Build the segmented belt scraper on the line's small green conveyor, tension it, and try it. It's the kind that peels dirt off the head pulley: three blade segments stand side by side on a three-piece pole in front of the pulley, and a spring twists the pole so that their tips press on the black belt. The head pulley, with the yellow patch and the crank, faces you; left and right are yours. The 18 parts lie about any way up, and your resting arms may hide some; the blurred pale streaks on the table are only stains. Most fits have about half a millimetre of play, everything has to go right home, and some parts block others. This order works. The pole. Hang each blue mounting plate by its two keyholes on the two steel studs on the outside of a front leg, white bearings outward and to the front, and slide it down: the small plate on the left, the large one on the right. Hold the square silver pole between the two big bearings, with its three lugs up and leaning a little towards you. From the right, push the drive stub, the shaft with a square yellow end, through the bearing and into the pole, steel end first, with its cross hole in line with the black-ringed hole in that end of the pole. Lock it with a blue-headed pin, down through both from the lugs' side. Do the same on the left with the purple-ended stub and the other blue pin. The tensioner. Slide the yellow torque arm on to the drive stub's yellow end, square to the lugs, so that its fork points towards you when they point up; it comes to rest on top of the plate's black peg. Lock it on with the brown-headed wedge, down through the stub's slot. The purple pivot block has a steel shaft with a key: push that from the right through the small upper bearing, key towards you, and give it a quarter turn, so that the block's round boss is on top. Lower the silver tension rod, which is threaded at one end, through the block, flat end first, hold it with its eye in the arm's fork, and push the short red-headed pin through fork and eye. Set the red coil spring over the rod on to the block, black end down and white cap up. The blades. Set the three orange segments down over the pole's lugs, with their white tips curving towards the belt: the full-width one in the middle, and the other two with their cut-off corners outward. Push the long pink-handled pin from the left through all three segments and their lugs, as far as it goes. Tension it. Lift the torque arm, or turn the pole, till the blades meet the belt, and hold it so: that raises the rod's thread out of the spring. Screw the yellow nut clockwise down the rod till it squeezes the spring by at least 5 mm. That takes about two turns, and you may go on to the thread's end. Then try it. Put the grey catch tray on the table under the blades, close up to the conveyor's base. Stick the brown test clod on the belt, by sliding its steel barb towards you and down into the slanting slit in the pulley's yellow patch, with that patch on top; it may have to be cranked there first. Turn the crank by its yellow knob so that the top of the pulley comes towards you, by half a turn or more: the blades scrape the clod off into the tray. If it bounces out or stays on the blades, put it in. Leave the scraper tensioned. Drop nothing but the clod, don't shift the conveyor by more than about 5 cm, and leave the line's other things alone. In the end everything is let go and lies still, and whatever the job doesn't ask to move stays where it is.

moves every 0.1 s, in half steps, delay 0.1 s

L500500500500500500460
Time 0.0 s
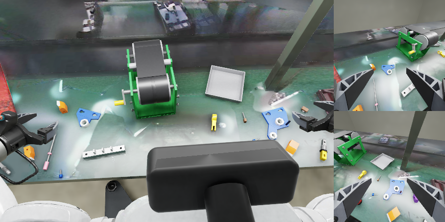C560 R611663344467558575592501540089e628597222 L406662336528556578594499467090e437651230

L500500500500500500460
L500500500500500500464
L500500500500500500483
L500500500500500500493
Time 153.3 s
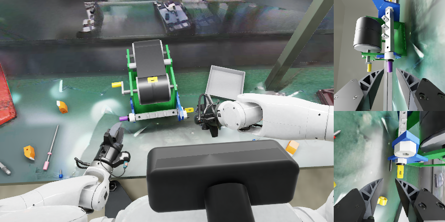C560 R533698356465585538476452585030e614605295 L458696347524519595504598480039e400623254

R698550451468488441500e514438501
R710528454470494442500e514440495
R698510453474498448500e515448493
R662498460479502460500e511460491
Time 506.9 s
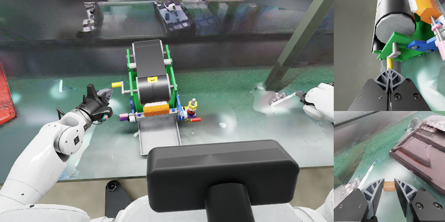C560 R648707377542578547576499435025e620605288 L449676374537533587506593463000e407633241

R314496546496466502490e478510526
R269478551500458502490e473512532
R237454550504452500490e467512536
R218424543510448497490e461514537
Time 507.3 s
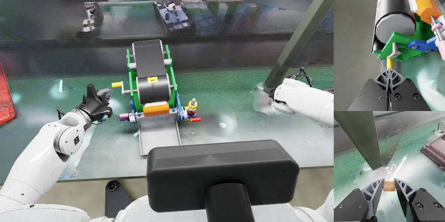C560 R612705385531578554589496455025e616606292 L449676374537533587506593463000e407633241

R211394530518446497490e459514539
R214366512526448500490e457514537
R236340494534454501490e455514535
R259324478538458503490e455512533
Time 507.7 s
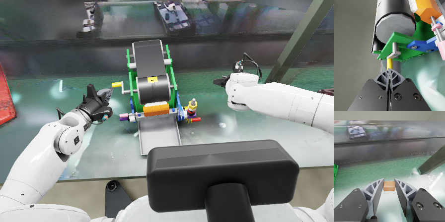C560 R557682390512568573599495488025e608609300 L449676374537533587506593463000e407633241

R294322460538464507490e458510529
R335328451537472509490e462508525
R375348450533478511490e466506519
R413384457525484510490e475504514
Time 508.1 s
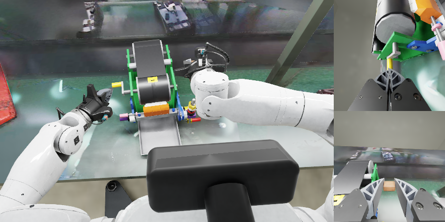C560 R520647382493546589600497509025e601611305 L449676374537533587506593463000e407633241

R450428472515492507490e483504509
R479472488506496504490e492502505
R492492497
hold
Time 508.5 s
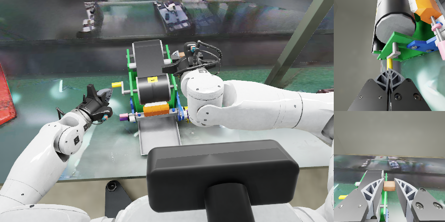C560 R512635378486537592599500515025e597612307 L449676374537533587506593463000e407633241

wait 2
R488510505e488508503
R461538515e459528511
R428576523498502502490e425552512
R405606515e401566508
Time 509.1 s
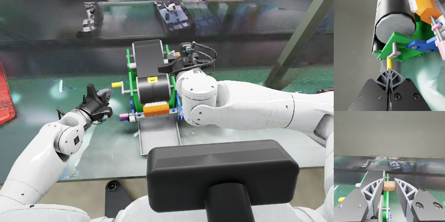C560 R507639380487536592599501514025e592615307 L449676374537533587506593463000e407633241

R396610502e394566500
R404596493498498498490e406556491
R433562489e434538491
R471530492e472516494
